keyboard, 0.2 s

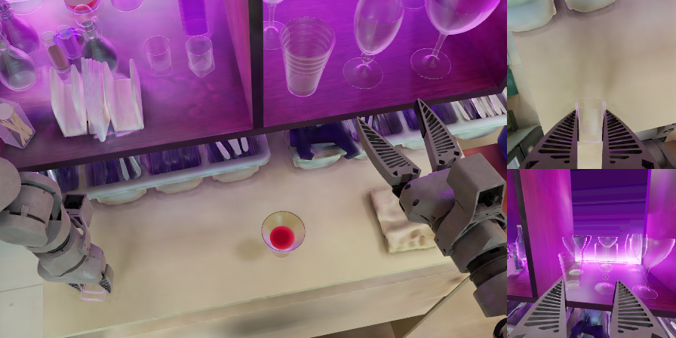R 200 609 445, -33 9 94, 94 0 33, 86. L -297 945 304, 0 100 1, 100 0 -5, 43. Camera 985, 0 86 51, 100 0 0

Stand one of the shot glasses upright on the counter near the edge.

R> z2 L> a1 r18 s3 i8 q1 x18
